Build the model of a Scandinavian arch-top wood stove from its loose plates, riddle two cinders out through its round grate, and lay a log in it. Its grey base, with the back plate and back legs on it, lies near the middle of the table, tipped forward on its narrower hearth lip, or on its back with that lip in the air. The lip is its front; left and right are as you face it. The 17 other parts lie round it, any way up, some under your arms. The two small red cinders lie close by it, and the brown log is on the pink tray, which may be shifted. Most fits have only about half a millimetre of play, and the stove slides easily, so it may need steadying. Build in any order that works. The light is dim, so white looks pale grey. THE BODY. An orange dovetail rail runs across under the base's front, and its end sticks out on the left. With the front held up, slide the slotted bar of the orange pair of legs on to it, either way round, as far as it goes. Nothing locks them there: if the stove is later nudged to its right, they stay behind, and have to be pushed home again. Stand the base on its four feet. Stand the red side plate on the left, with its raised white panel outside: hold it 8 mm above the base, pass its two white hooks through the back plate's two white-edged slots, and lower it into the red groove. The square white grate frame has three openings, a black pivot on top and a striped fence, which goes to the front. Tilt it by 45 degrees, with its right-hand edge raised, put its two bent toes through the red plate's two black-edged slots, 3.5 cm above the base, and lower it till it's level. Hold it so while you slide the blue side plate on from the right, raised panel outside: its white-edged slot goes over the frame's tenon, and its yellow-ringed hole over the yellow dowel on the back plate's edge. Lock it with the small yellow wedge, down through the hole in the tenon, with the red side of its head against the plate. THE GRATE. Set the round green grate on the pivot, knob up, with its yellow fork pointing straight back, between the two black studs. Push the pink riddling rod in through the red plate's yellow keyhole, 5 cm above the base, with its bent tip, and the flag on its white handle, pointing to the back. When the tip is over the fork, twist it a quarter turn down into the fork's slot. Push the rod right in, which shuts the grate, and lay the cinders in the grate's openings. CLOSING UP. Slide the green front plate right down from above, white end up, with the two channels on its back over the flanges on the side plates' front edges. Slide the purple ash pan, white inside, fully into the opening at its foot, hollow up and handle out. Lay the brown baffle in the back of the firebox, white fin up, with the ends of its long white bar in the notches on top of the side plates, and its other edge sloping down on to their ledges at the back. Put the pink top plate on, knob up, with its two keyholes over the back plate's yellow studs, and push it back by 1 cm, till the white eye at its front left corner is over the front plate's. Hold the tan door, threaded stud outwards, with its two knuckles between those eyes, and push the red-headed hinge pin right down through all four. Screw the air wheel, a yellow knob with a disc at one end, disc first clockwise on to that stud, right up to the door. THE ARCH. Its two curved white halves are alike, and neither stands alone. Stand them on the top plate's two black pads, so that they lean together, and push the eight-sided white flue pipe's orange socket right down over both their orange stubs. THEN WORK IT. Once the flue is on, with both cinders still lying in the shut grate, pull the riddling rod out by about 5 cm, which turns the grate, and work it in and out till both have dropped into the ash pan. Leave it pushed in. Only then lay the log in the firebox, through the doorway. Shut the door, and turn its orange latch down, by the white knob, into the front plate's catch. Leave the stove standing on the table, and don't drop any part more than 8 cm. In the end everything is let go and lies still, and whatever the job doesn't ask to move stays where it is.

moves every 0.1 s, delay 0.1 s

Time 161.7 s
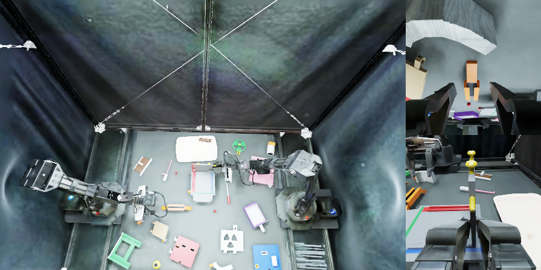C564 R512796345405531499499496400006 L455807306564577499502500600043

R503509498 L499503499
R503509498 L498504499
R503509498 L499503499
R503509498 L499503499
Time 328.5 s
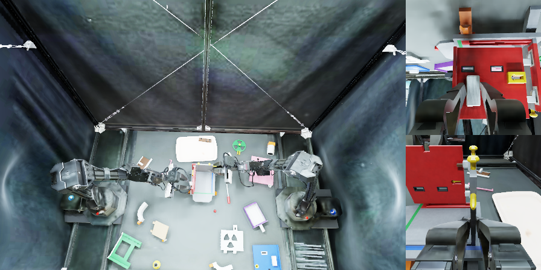C564 R512797345406533502497499400006 L494790328586550494508498600018

L495504496
L493504494499500502490
L493504492
L494505494
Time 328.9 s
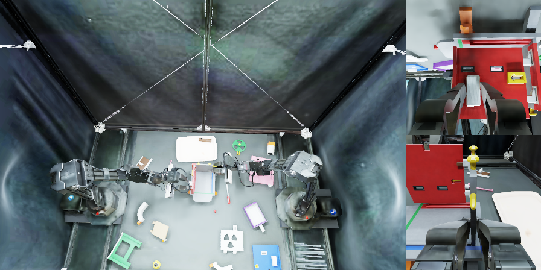C564 R512797345406533502497499400006 L493790328587550495507498600018

L494506494
L497503496499500501490
L500500498500500500490
L499500498
L499501497
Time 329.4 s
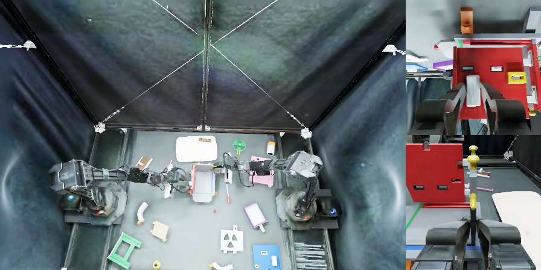C564 R512797345406533502497499400006 L493790328586550496506498600018

L499501497
L499501497
L499501497
L499501497
L499501497
L499501497
L499501497
L499501498
L499501498
L499501498
L499501498
L499502498
L499502498
L499502498
L499502498
L499501498
L499502498
L499502498
L499501499
L498504502499499501490
L498504504
L498505506
L498505506
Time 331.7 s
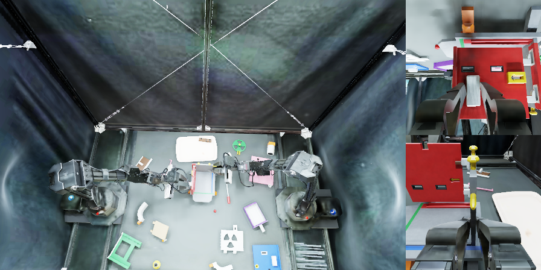C564 R512797345406533502497499400006 L493790327587550495507498600018

L498504507
L498504506
L500504504
L502504503
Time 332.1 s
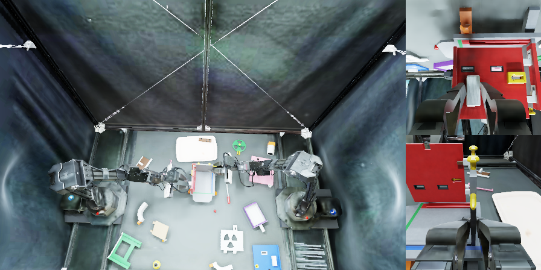C564 R512797345406533502497499400006 L493790328586550495507498600018

L503504503
L504503503
L504502503
L504502503
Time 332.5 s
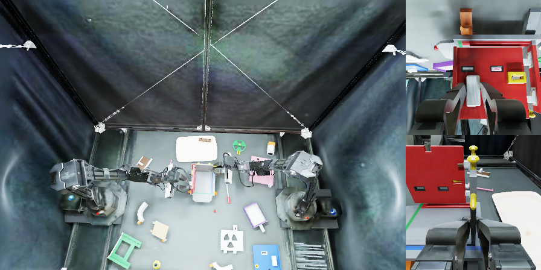C564 R512797345406533502497499400006 L494791328586550495506499600018

L500502504
L497503504
L496503504
L495503503
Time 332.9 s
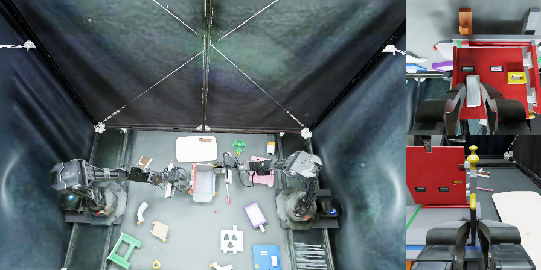C564 R512797345406533502497499400006 L494791328586550495506499600018

L494502503
L494502503
L494502503
L493504504
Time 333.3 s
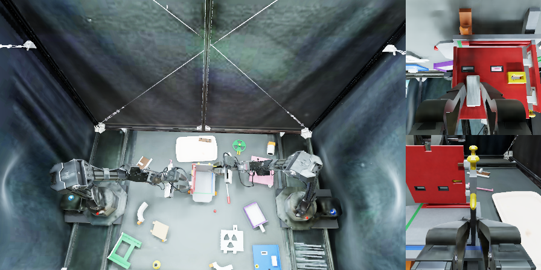C564 R512797345406533502497499400006 L493790328586550494508498600018

L497503505
L501501504
L504501504
L504501504
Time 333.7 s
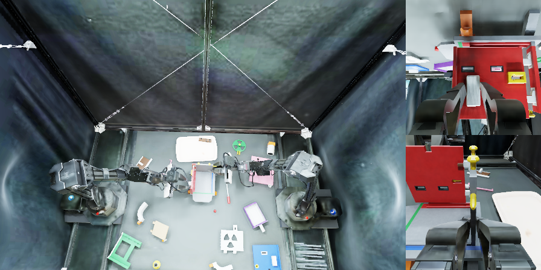C564 R512797345406533502497499400006 L493791328586550494507498600018

L503501504
L503501504
L502500504
L502498504500499500490
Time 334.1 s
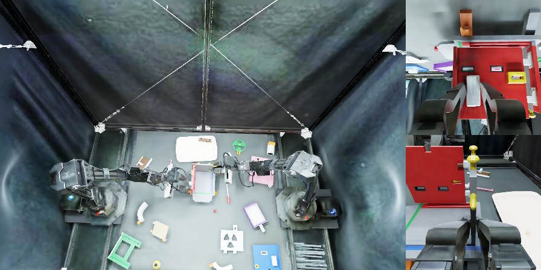C564 R512797345406533502497499400006 L493791328586550495507498600018

L502499504
L502499503
L502498504
L501499504
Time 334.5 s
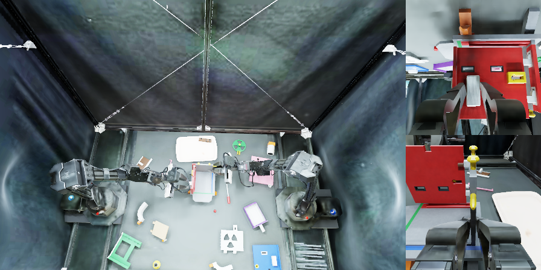C564 R512797345406533502497499400006 L493791328586550495507498600018

L501499504
L502498503
L501499503
L502498504
L502498503
L501499504
L502498504
L502498503
L502498503
L501499503
L501499503
L501499503
L502498504
L502498502
L502498499
L501500497
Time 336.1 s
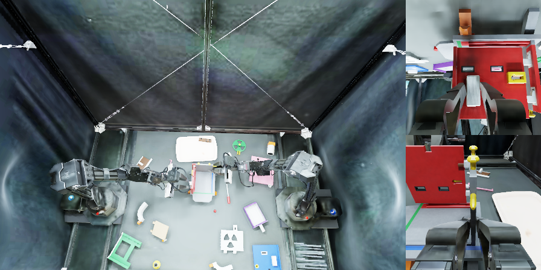C564 R512797345406533502497499400006 L493791328586551495507498600018

L500501495
L499502495
L499503496
L497503498
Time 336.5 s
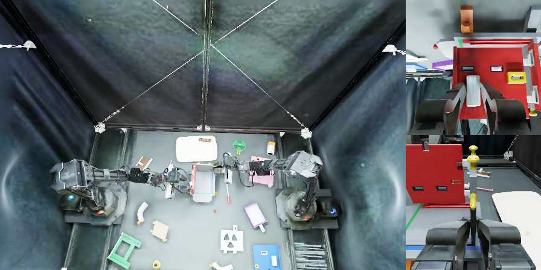C564 R512797345406533502497499400006 L494790327587550496506498600018

L499500499
L502498499499501500490
L502498500
L502498501
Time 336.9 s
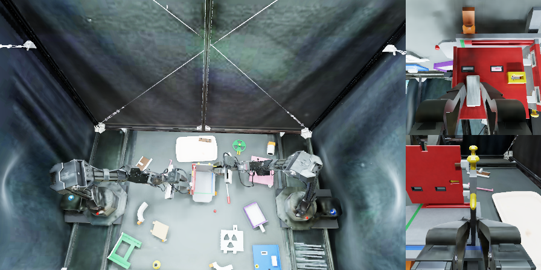C564 R512797345406533502497499400006 L494790327586550495507498600018

L502498501
L502498502
L502498502
L502498502
L502498502
L502497502
L502498502
L502498502
L501499502
L501499502
L501499502
L502498502
L501499502
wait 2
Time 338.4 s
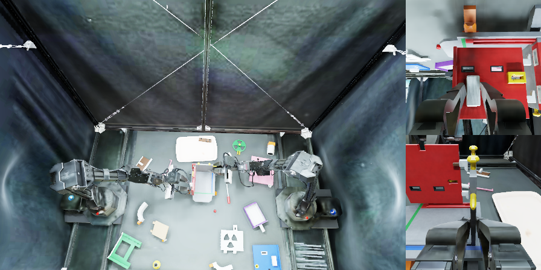C564 R512797345406533502497499400006 L494790327587550494508498600018

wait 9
L500502501
L500503502
L500503503
L500503503
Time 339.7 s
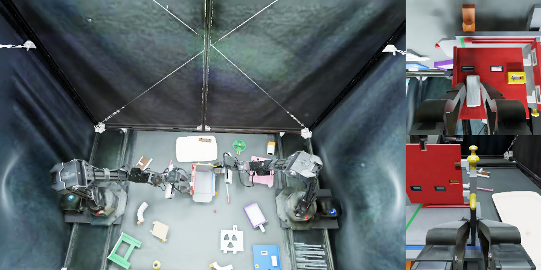C564 R512797345406533502497499400006 L494790327587550494507499600018

L500502504
L500501504
L497501502
L494503501
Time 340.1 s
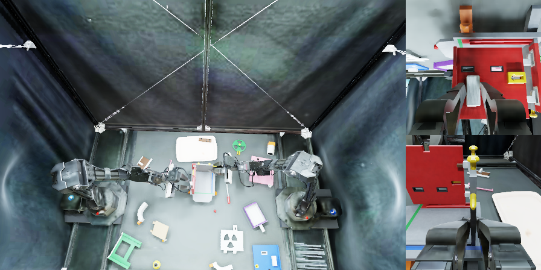C564 R512797345406533502497499400006 L495790328587549494508499600018

L493503502
L493503502
L492503502
L492503502
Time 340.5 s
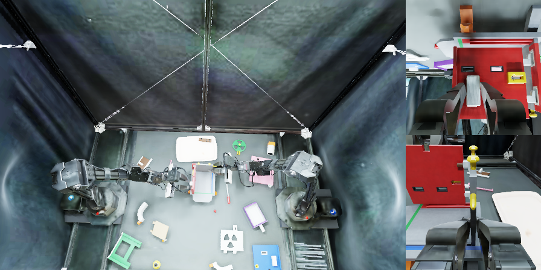C564 R512797345406533502497499400006 L494790328587549494508499600018

L492502502
L492502502
L496502501
L500502501
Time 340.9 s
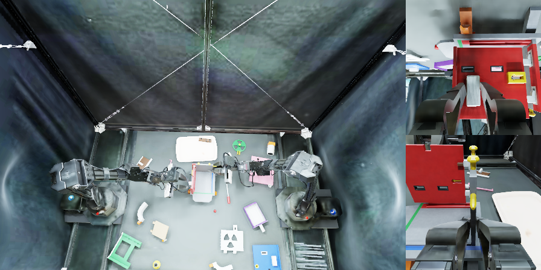C564 R512797345406533502497499400006 L493790328587549494508498600018

L501501500
L502501501501500501490
L503501500
L503501499
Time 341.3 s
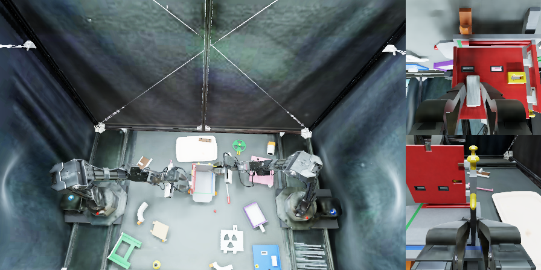C564 R512797345406533502497499400006 L493791328586550494508498600018

L504500500
L504500499
L505499500
L505499499
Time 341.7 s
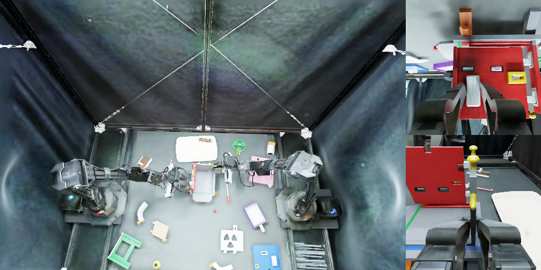C564 R512797345406533502497499400006 L494791328586550494508498600018

L502499500
L497500500500500500490
L495500500
L494500501500499500490
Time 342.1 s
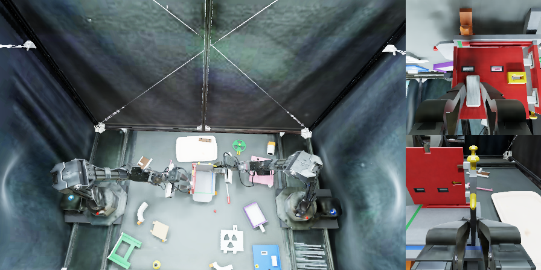C564 R512797345406533503497499400006 L494791328586550494508498600018

L494501501
L494502500
L497499501
L499498501501500500490
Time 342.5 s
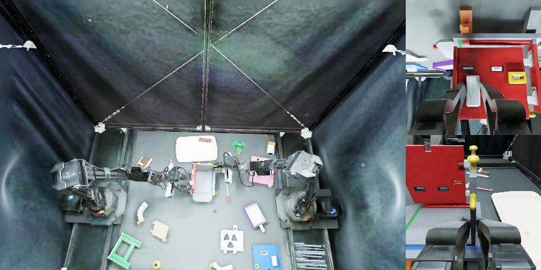C564 R512797345406533503497499400006 L494790329586550495507499600018

L499498501
L499498501
L499498501
L499498500
L499498501
L500498501
L499498501
L499498501
L499498501
L499498501
L499498501
L499498501
L499498501
L498500498
L496502496500501500490
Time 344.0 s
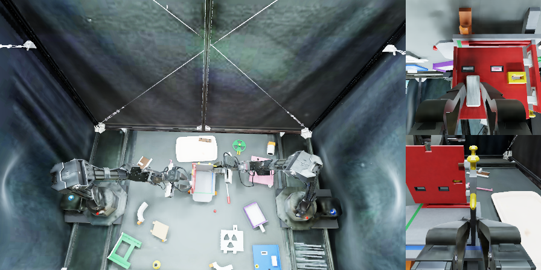C564 R512797345406533503497499400006 L494790329586550495507499600018

L494503493
L493505491
L494505493
L494504494
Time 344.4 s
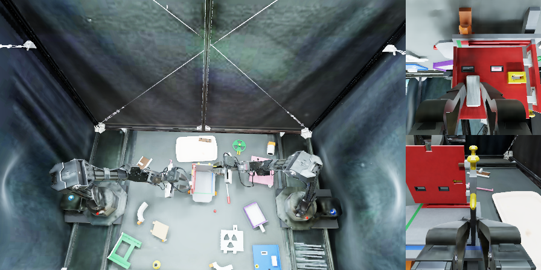C564 R512797345406533502497499400006 L494791328587549495507498600018

L494504494
L496502497
L498500499500500500490
L498500500
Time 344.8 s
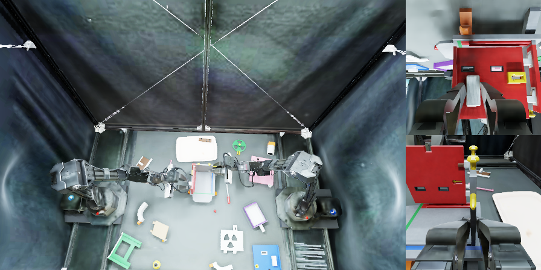C564 R512797345406533502497499400006 L493791328587549494507498600018

L498500499
L498500499
L498500498
L498500499
L498500498
R501501502 L498500498
L498501498
R501500502 L498500499
L498500498
R501501502 L498500498
R501501502 L498500498
L498500498
R501501502 L498501499
L498500498
L498501498
L498500499
L498500499
L498501498
L498500499
L498501499
L498500499
L498500498
L498501499
L498501499
L498500498
L498500499
L498500499
L498500499
L498500498
L498500499
L498501499
L498501499
L498501499
L498501499
L498501499
L496501499
L495501498500501501490
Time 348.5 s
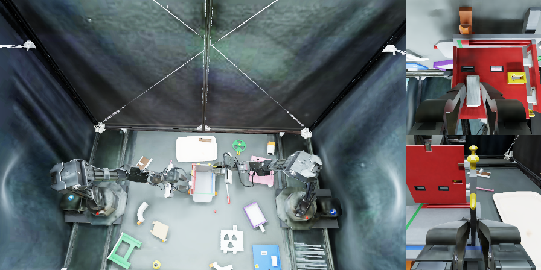C564 R512797344405533502498499400006 L493790328587549495507498600018

L496501498
L497502499
L499502501
L500502501
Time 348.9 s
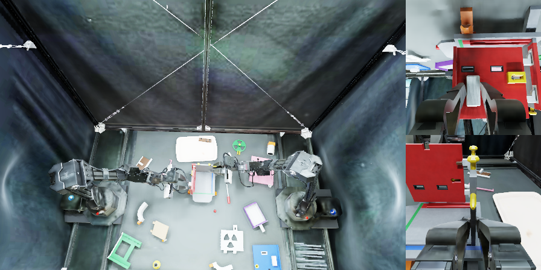C564 R512797344405533502498499400006 L493790327587549494509497600018

hold
L500502501
hold
hold
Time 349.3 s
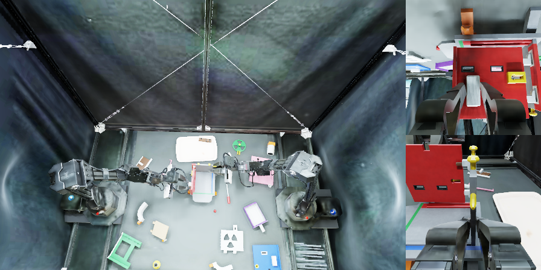C564 R512797344405533502498499400006 L493790327587550494508498600018

hold
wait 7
L501501501
L500502503
L501501503
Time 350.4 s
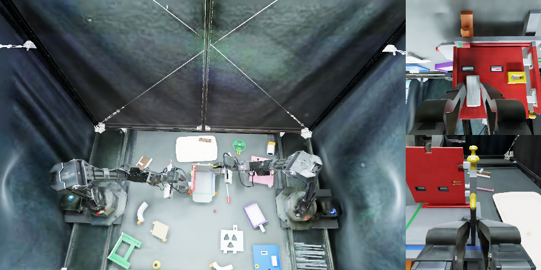C564 R512797344405533502498499400006 L493791328586550494508499600018

L501500504
L501500505
L501499505
L501499504
